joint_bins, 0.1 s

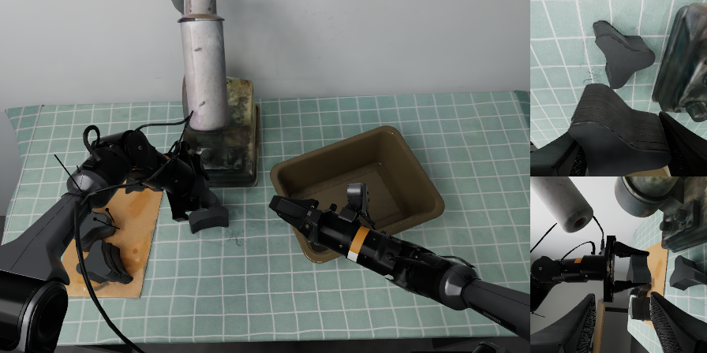R joints 36 82 -27 -31 -47 97, 257 -9 216, 50 85 -15, 13 -24 -96, 49. L joints -11 98 -66 -25 55 -92, 325 142 136, 7 -35 -93, 100 3 7, 56. Camera -7 6 853, 45 2 -89, -2 -100 -3

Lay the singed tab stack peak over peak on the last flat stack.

123 121 129 130 134 129 129 129 131 125 129 128 124 128
